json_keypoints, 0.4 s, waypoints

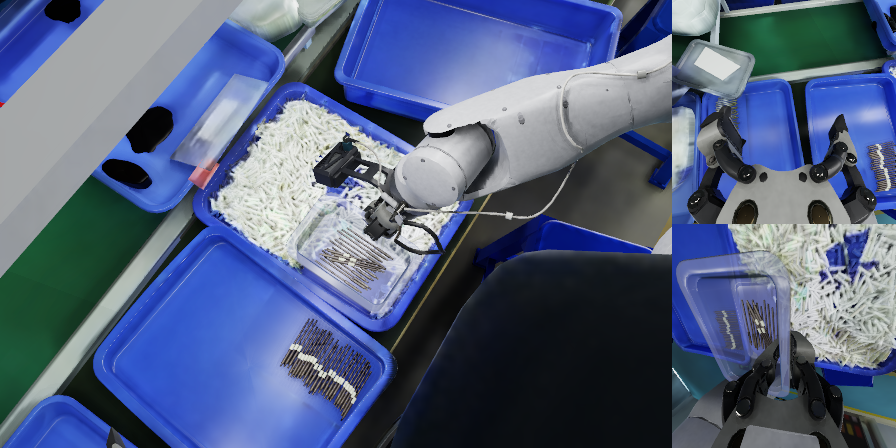R 340 -253 117, 26 22 -94, -4 -97 -23, 7. L 458 240 208, 82 -12 -56, -14 -99 2, 121. Camera 207 43 1021, 19 -28 -94, -83 -56 0
{"right": {"points": [308.0, -279.2, 230.2, 340.1, -240.4, 120.5, 339.1, -266.2, 114.3]}, "left": {"points": [359.9, 254.7, 275.3, 448.4, 170.5, 208.7, 467.4, 309.8, 206.4]}}

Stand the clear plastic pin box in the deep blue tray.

{"right": {"points": [309.0, -370.9, 278.5, 339.5, -333.3, 168.3, 339.7, -352.7, 163.5]}}
